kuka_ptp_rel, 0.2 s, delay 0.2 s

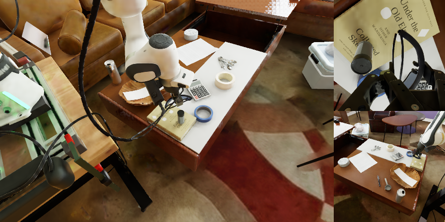R joints -36 64 10 -118 2 189 -15, 481 -191 107, 18 7 -98, 33 94 13, 51. Camera 149 -591 699, 35 51 -79, 76 -65 -9

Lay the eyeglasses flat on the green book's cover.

PTP_REL {A1 -1.63, A2 2.26, A3 0.89, A4 -0.92, A5 0.29, A6 3.67, A7 1.39}
GRIP(12.0)
